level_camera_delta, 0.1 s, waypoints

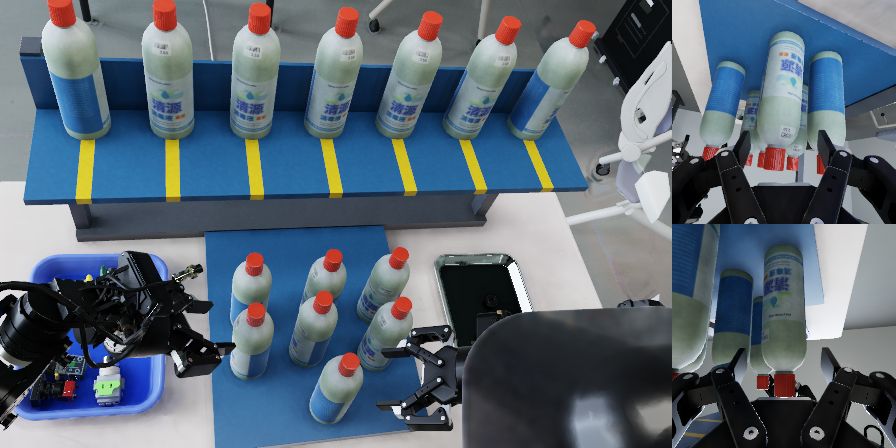R 210 813 302, -80 59 11, -15 -1 -99, 75. L -28 803 357, 68 65 33, -50 9 86, 71. Camera 994, 14 82 56, 99 -17 0

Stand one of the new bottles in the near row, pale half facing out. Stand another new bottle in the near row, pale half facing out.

R499500500500500500501 L504502502505511506501
